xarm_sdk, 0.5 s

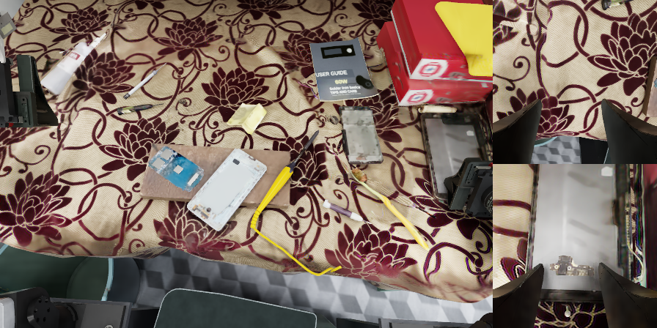R 282 -388 34, 84 -7 -54, -2 -99 10, 56. L 313 380 161, 56 1 -83, 1 -100 0, 61. Camera 54 -1 558, 43 5 -90, 5 -100 -3
right.set_servo_cartesian([282.1, -387.9, 34.1, 169.3, -56.9, 8.0])
right.set_gripper_position(552)
left.set_servo_cartesian([312.9, 380.3, 161.3, 179.9, -33.9, 0.9])
left.set_gripper_position(593)

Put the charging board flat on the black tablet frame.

right.set_servo_cartesian([282.1, -392.0, 37.1, 167.4, -57.0, 8.6])
right.set_gripper_position(560)
left.set_servo_cartesian([312.9, 380.3, 161.2, 179.9, -33.8, 0.9])
left.set_gripper_position(583)
